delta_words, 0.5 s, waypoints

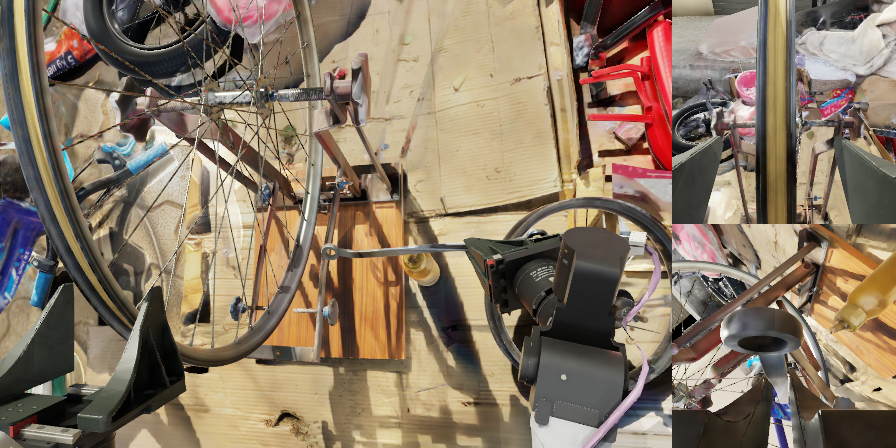R -16 693 119, -35 67 66, 2 71 -71, 12. L -308 368 32, 6 -25 97, 100 3 -6, 84. Camera 958, -28 94 22, 96 28 0

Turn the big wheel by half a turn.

R left 9 up 5 away 8 tipaway 1 ccw 1 tipleft 1 close 12 L right 2 down 13 near 22 tipnear 1 tipleft 1 open 1
